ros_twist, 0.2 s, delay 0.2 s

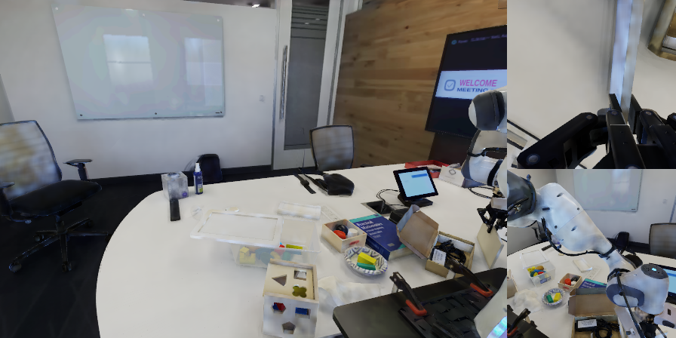R 372 -586 103, 2 -7 -100, 73 68 -3, 12. Camera -164 604 670, 90 -28 -35, -29 -96 2

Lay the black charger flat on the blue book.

twist: {linear: {x: 0.000, y: -0.002, z: 0.001}, angular: {x: 0.01, y: 0.01, z: 0.02}}
gripper: {position: 0.017}
